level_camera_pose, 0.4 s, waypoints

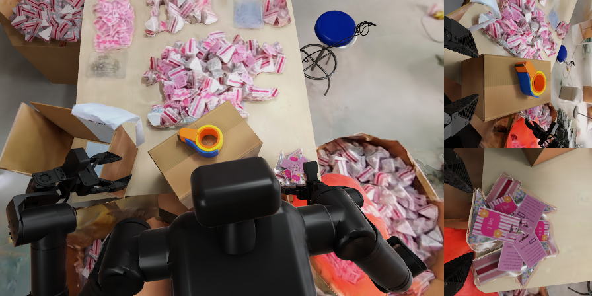R 319 1292 243, -13 93 35, 99 9 12, 95. L -302 892 225, 59 70 40, 57 -1 -82, 64. Camera 1342, 0 95 31, 100 0 0
R580823311487593535599509512095 L424723306559570540557499418064

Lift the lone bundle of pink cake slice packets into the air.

R578828313487593535599509511094 L424723306558570540557499418064
